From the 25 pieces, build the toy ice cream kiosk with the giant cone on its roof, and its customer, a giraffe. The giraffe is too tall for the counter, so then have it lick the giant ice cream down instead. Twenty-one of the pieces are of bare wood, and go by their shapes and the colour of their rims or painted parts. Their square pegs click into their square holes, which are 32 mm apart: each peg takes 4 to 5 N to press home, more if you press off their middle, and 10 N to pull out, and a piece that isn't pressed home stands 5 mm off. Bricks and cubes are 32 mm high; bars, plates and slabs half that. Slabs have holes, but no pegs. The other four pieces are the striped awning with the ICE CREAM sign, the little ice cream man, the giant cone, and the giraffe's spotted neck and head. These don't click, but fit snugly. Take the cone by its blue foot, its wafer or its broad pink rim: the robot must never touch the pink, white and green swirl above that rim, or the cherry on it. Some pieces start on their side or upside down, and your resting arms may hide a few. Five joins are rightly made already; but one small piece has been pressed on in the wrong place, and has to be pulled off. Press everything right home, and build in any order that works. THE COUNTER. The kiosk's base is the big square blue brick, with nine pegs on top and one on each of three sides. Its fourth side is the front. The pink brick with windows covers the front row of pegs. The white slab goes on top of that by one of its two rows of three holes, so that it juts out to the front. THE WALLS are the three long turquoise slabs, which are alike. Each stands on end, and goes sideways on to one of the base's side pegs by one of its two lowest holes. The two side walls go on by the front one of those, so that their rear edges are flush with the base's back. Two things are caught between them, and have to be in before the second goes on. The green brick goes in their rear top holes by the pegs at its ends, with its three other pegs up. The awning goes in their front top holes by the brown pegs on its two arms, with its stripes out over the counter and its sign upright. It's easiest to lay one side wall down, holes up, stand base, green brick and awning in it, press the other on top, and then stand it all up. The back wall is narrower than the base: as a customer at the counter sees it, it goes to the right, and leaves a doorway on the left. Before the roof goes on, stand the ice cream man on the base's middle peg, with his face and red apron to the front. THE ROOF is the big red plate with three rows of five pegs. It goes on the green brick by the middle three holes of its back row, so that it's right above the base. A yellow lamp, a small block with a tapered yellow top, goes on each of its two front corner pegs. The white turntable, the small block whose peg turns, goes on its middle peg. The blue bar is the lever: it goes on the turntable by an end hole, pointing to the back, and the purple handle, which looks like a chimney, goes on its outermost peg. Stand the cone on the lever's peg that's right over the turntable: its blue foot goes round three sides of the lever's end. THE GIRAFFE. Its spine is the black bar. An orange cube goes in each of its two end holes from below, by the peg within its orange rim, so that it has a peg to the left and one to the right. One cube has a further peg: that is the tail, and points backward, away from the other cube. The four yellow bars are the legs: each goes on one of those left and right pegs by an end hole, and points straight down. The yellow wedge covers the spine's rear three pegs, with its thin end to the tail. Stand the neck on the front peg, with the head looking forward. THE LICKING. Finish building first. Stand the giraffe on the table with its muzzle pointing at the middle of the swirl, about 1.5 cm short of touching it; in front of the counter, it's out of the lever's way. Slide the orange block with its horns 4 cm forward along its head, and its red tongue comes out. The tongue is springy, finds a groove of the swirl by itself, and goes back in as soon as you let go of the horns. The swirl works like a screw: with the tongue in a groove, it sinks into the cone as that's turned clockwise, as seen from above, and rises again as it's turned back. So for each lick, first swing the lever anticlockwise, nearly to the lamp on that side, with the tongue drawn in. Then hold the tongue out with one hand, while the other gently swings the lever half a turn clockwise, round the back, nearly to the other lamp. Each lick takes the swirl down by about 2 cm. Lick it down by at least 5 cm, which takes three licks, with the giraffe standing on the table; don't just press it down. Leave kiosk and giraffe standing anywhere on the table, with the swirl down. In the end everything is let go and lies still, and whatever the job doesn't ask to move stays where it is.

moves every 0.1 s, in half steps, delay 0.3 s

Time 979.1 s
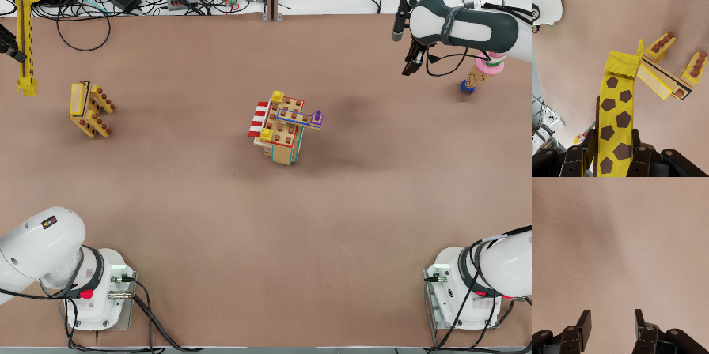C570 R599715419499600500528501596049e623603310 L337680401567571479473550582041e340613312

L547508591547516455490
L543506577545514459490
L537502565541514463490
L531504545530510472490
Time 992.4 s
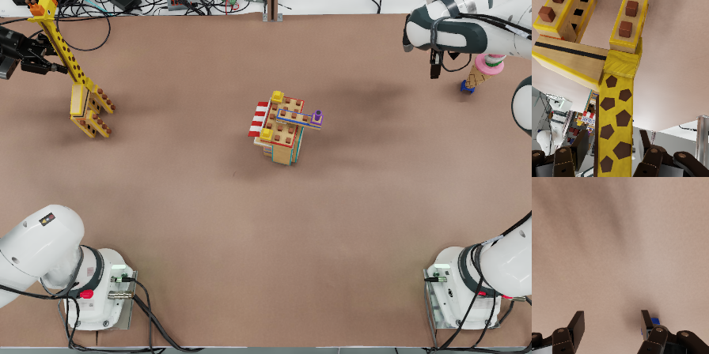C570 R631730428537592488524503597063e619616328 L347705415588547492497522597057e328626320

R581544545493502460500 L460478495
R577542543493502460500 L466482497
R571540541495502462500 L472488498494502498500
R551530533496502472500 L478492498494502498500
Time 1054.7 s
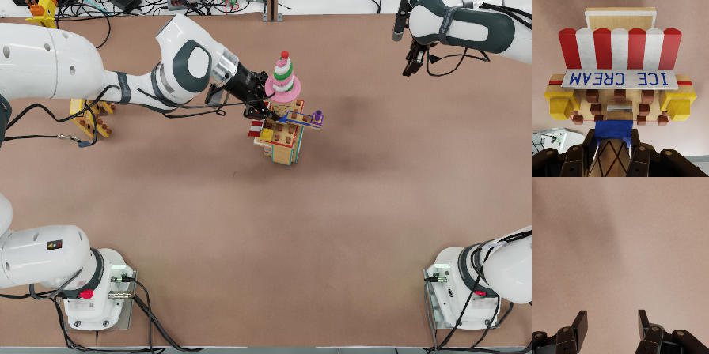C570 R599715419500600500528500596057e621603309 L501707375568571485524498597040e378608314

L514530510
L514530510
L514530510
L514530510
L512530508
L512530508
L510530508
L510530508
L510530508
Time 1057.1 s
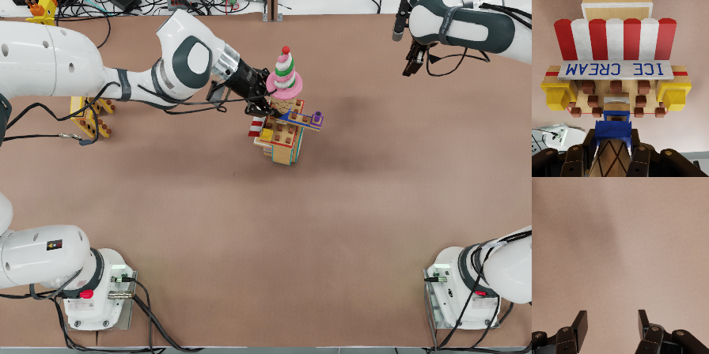C570 R599715419500600500528500596057e621603309 L503705375569570484525498597040e378608314

L504500504
L504500504
L504498506
L504500504
L504502504
L504504502
L504504502
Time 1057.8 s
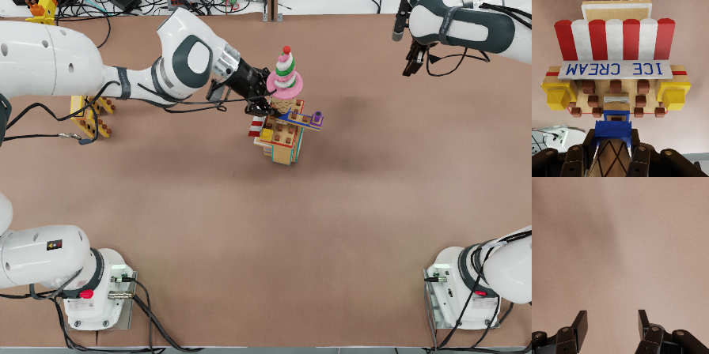C570 R599715419500600500528500596057e621603309 L503704376568571483525498597040e378608314

L504504502
L504504502
L504502502
L504502502
L504502502
L504502502
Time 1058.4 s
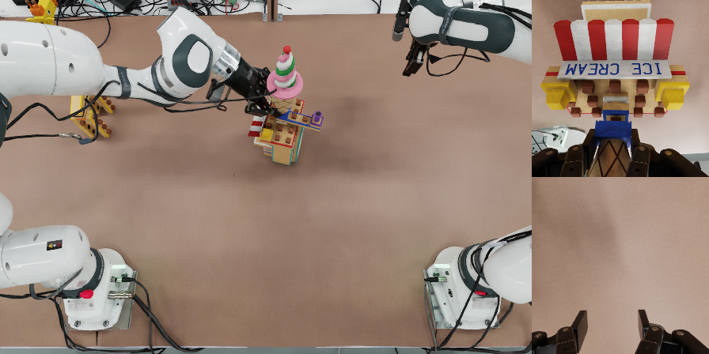C570 R599715419500600500528500596057e621603309 L503705376568571483525498597040e378608314

L504502502
L504502502
hold
hold
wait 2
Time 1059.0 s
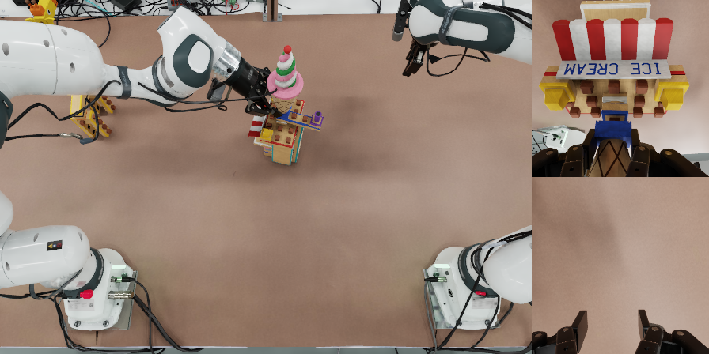C570 R599715419500600500528500596057e621603309 L503705376568571483525499597040e378608315

hold
hold
hold
L498498502494504502490
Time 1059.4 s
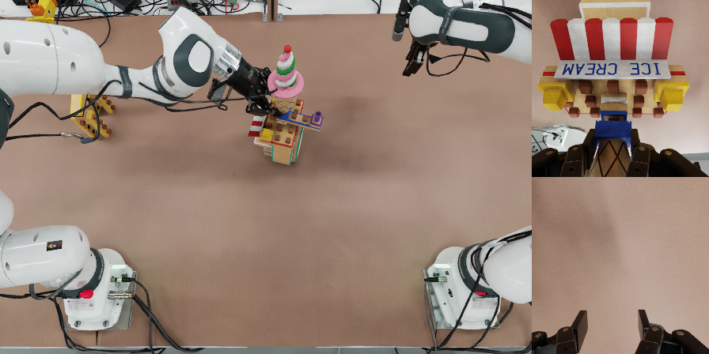C570 R599715419500600500528500596057e621603309 L503705376569571483525499597040e378609316

L496500506488506504490
L496500510484506506490
L498502514482502504490
L504504510484500502490
L506508506486500500490
L506508500492500500490
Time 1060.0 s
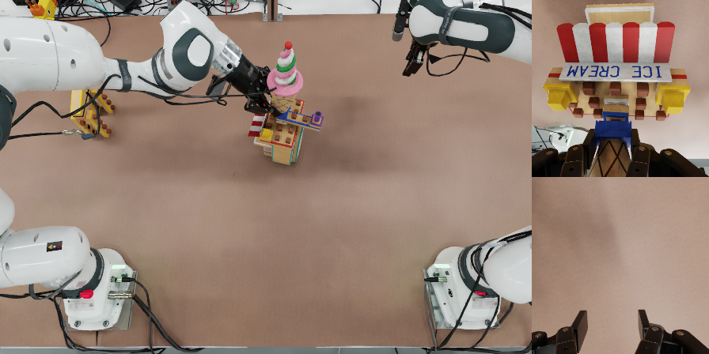C570 R599715419500600500528500596057e621603309 L502705377566572477528505596040e379610317

L506508498
L504506498
L504504498
L502504500
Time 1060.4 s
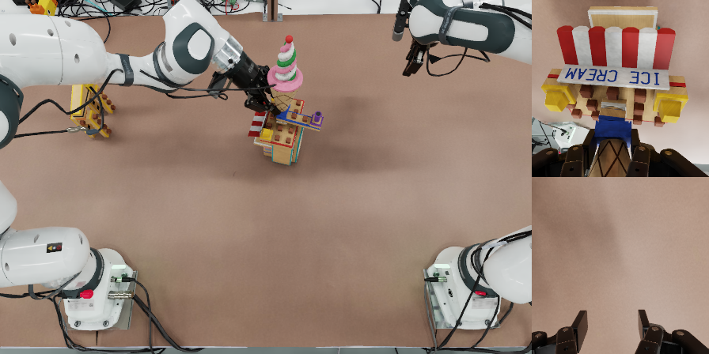C570 R599715419500600500528500596057e621603309 L502707378565571473528510596040e379612320

L502504502
L504504500
L504502498
L506502496
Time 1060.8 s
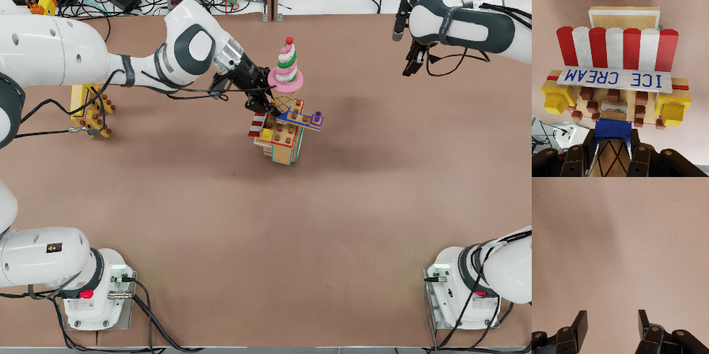C570 R599715419500600500528500596057e621603309 L502707377565571473528511595040e379613321

L506500496
L508500494
L508500494
L506500492
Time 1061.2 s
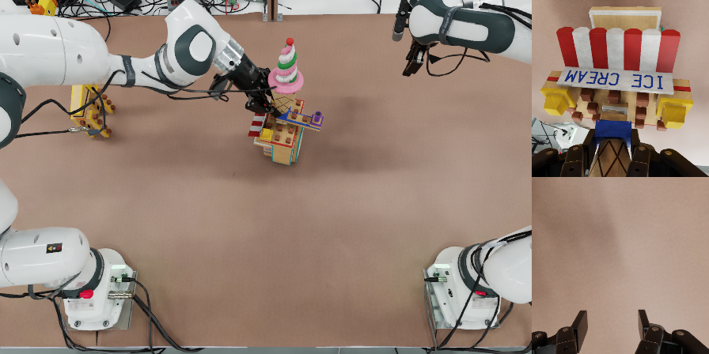C570 R599715419500600500528500596057e621603309 L502708377565571472528511595040e379613321

L506500492
L506502492504498498490
L506502490508498498490
L506504490512498496490
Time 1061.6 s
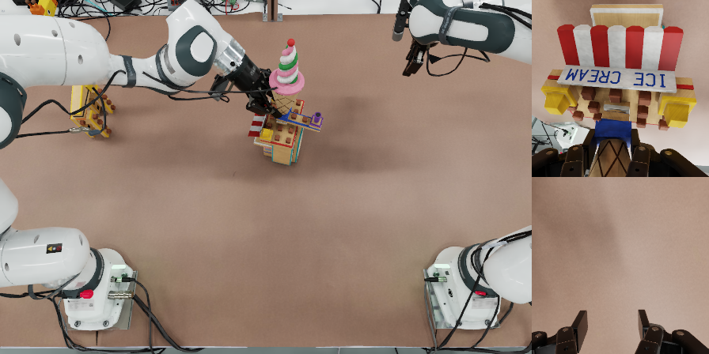C570 R599715419500600500528500596057e621603309 L503708376565571472529511595040e379613321

L502506488514498496490
L498508488516500494490
L494510488518500494490
L490512488516500494490
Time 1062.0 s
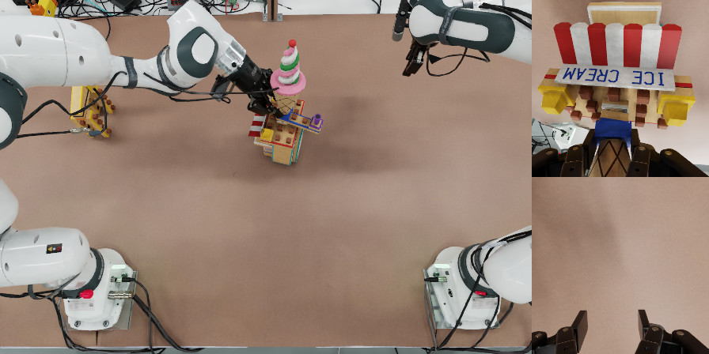C570 R599715419500600500528500596057e621603309 L504707376566571474528509596040e379613321

L486514488514498496490
L482518490512498498490
L482522490510498498490
L482524492508498498490
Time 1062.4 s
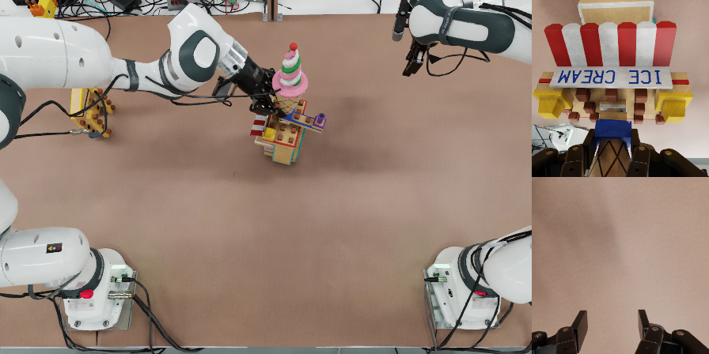C570 R599715419500600500528500596057e621603309 L506707377567570477529503596040e379612321

L482526494508498500490
L480530494508498500490
L480532496508498500490
L480532496508498500490
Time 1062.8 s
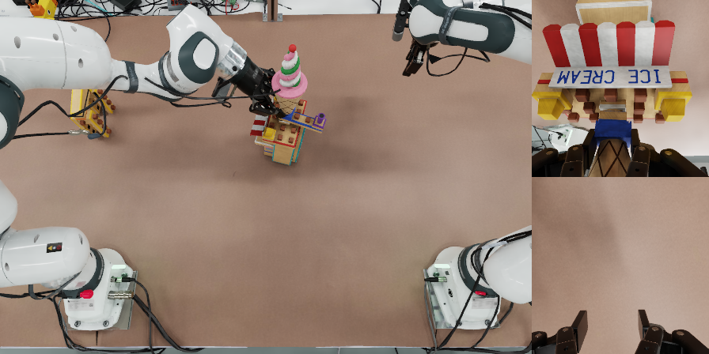C570 R599715419500600500528500596057e621603309 L505707377567570478529502596040e379612320

L480532496508498500490
L480532496508498500490
L480532496508498500490
L480532496508498500490
L480532496508498500490
L480532496508498500490
L480532496508498500490
L490514498504498500490
L500498500500500500490
L500494500
L500490500
L502486500
L502482500
L500480498504496500490
L496480494508494500490
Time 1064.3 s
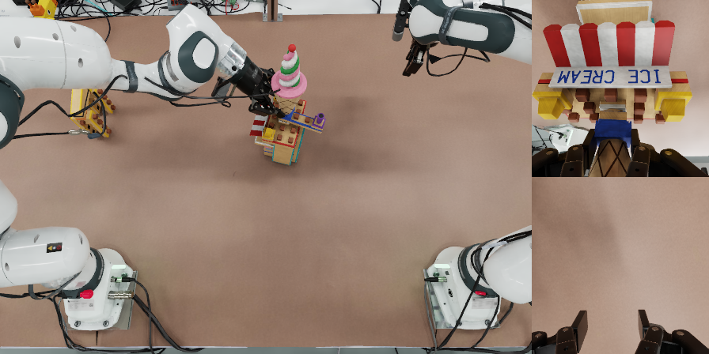C570 R599715419500600500528500596057e621603309 L505707377567570477529503596040e379612320

L494484492508494500490
L492486490508494502490
L490488490506494502490
L490488490506494502490
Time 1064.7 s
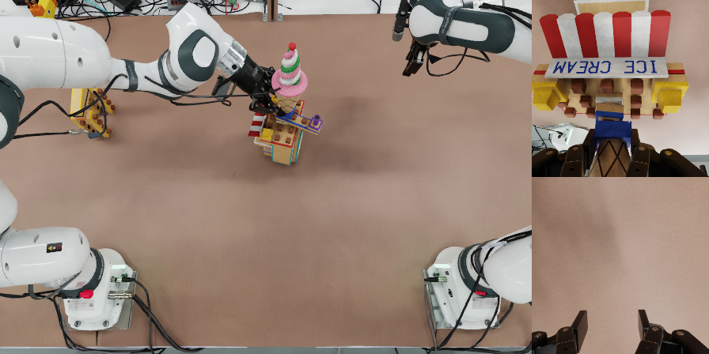C570 R599715419500600500528500596057e621603309 L506706377568570478529502596040e379612320

L490490490504494502490
L490490490504494502490
L490492490504494502490
L490492490504494502490
